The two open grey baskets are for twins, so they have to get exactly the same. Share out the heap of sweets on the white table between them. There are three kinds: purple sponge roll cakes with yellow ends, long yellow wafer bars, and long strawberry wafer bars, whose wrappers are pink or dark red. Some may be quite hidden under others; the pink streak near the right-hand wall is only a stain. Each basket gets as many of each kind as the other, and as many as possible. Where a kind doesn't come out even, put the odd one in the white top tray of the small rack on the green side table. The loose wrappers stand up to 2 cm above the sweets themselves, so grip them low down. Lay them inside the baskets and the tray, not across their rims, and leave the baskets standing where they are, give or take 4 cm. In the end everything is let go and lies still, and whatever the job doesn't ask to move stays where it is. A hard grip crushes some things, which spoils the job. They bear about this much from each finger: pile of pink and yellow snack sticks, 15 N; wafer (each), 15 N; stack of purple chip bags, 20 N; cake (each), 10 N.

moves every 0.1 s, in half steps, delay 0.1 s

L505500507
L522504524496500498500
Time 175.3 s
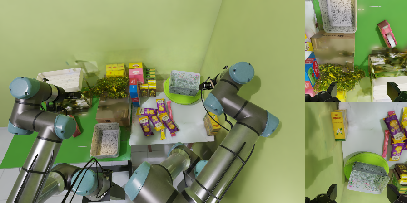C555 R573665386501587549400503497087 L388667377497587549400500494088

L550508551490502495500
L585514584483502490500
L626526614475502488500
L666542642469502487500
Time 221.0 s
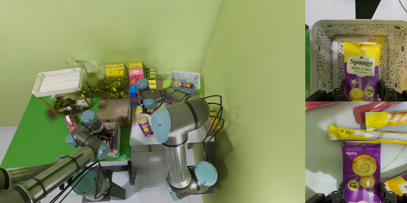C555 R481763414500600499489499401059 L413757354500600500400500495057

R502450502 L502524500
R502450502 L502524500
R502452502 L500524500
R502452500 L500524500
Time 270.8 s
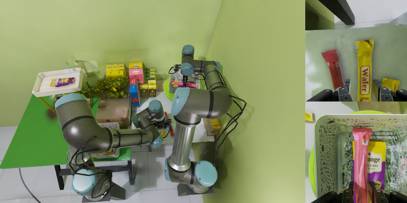C555 R558737456507600499519500598030 L512765377517599504401517500043

R502454500500500500514 L500522498
R502452500500500500514 L500522498
R502450500500498500514 L502516498498500502478
R502450500500496500514 L502512500498500502478
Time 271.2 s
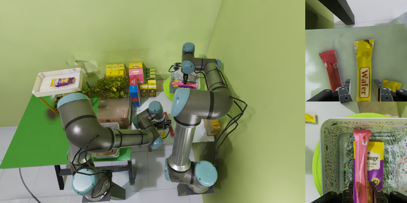C555 R558731456507600498519500598043 L512768377517599504401517500043

R502450500500492500500 L502506500498500502478
R502450500500490500500
R502450500500488500500 L502500500500500500485
R502450500500488500500
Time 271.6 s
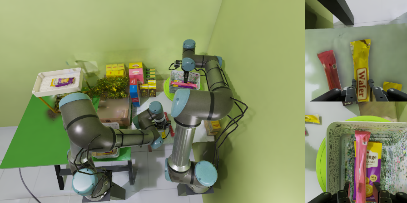C555 R558726456507600499516500599044 L512769377516599503401516500021

R502450500500488500500 L502488500
R502450500500486500500 L502478500
R502450500500486500500 L502468500
R502450500500486500500 L502458500
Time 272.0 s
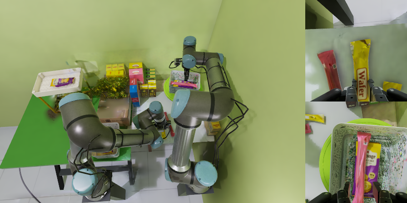C555 R558721456507600499511501599044 L512768377516599503401516500021

R502450500500486500500 L502456500
R502450500500486500500 L502454500
R502450500502486500500 L502452500
R502450500502486500500 L502452498
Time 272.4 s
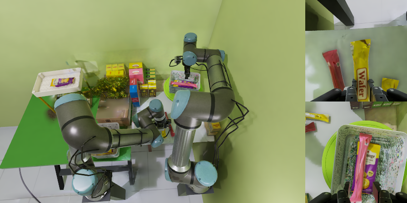C555 R558715456507600499505501600044 L512763377516599503401516500021

R502450500502486500500 L500452498
R502450500500488500500 L500452498
R502450500500488500500 L500452500
R502450500500488500500 L502452500
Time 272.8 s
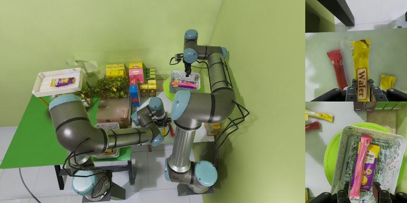C555 R558710457507600500499500600044 L512758377516599503401516500021

R502460500500490500500 L502462500
R502472500500492500500 L502474500
R500482500 L500484500
R500490500 L500490500
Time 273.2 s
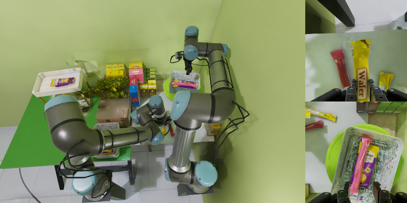C555 R558705457507600500494501600044 L512753377516599503401516500021

R500492500 L500494500
R500494500 L500496500
R500496498
hold
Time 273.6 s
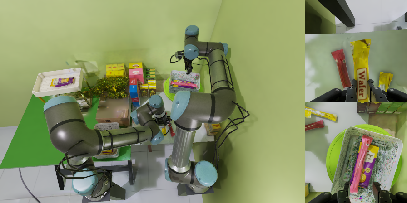C555 R558704457507600500494501600044 L512753377516599503401516500021

hold
hold
hold
hold
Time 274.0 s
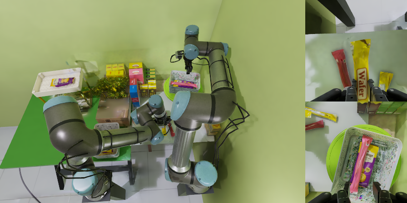C555 R558704456507600500493500600044 L513753377516599503401516500021

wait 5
L488494501
L450476501500500502500
L391452502499498506500
L324428496501498508500
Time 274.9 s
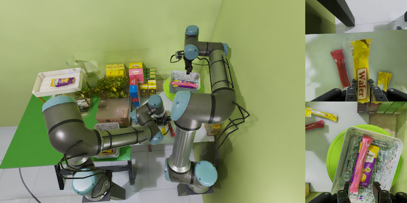C555 R558704456507600500494500600044 L511752377516599503401516500021

L256412484501496512500
L295428483501498510500
L256428464499496512500
L230436439497496514500
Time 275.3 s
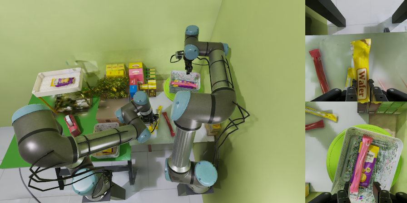C555 R558704456507600500494500600044 L487743376512599504401512499021

L280452446497496510500
L254462421497496512500
L248476403497496512500
L299486417497498510500
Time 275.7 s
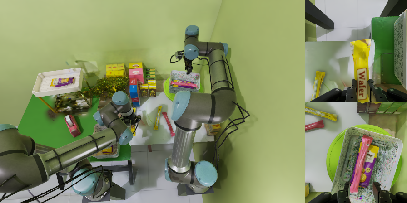C555 R558704456507600500494500600044 L458736370507600503400507497021

L296498403497496510500
L310510398495498510500
L328516400495498510500
L363516415495498508500
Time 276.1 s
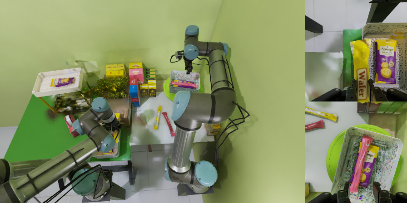C555 R558704456507600500494500600044 L433735358503600502400503496021

L407514439497498506500
L445510463
L472506479
L487502491
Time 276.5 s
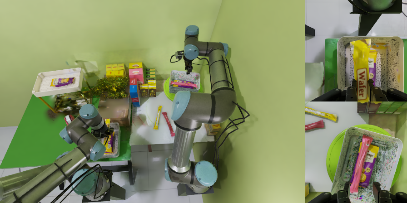C555 R558704456507600500494500600044 L419737350500600500400500495021

L492500495
L496500498
hold
hold
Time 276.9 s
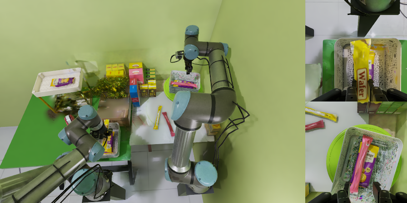C555 R558704456507600500494500600044 L419737349500600500400500495021

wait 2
R490506497500496500500
R465522487502482500500
R427546467502460500500
R381572441502436500500
R342598409504412498500
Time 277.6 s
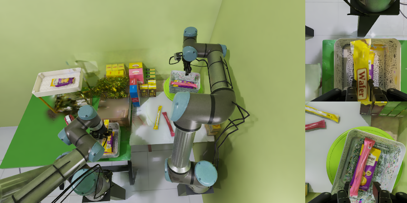C555 R553708454507600501484500599044 L418737349500600500400500495021

R311622374504392498500
R347600392504412498500
R340610365504402496500
R340618341504396496500
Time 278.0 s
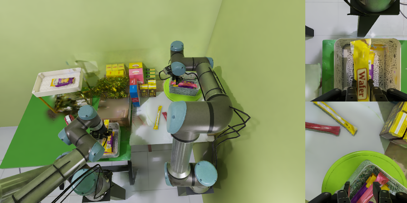C555 R535719443507600505451499587044 L418737349500600500400500495021

R375594368504416496500
R374602344504408496500
R383604329507406495500
R390604319507406495500
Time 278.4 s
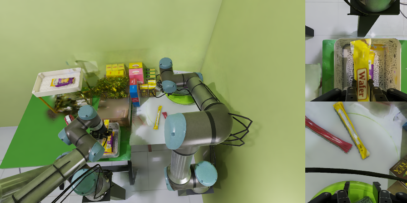C555 R518732426505599509422499562044 L418737349500600500400500495021

R405596327507412495500
R430574359504432496500
R457548404502454496500
R475528442502472498500
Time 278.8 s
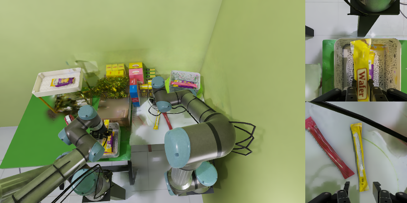C555 R506744406504599513405500530044 L419737349500600500400500495021

R487514469500486500500
R493506485500492500500
R497502492
R498500496
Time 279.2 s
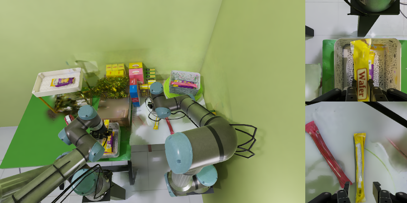C555 R504746401503599513402500522044 L419737349500600500400500495021

hold
hold
hold
hold
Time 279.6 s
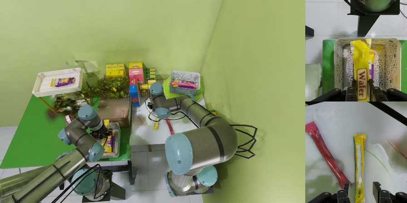C555 R504746401503599513402500521044 L419737349500600500400500495021

hold
R500510502 L500506500
R500520502 L500510500
R500530502 L500516500
R500538500 L500522500
R500542500 L498524500
R500544500 L498526500
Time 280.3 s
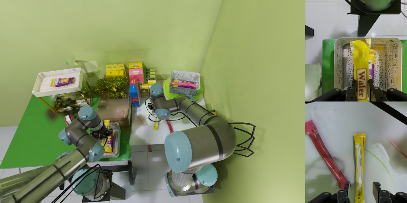C555 R504749401503599513402500521044 L419738349500600500400500495021

R500546500 L498526500
R500546500 L498526500
R500546498 L500524500
R500544498 L500524500
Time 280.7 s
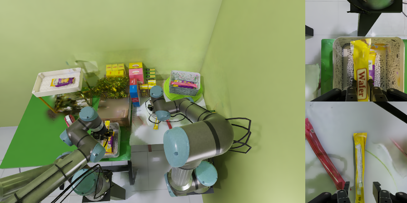C555 R504755401503599513402500521044 L419741350500600500400500495021

R500544498 L500524500
R498544500 L498526500
R498546500 L498526498
R500546500 L498526498
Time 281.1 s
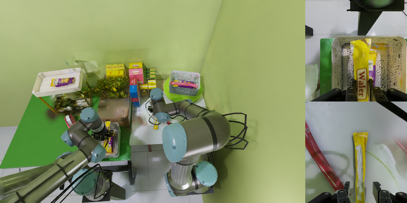C555 R504759401503599513402500521044 L419744350500600500400500495021

R500546500 L498526498
R500546498 L498526500
R500544498 L500526500
R500544498 L500524500
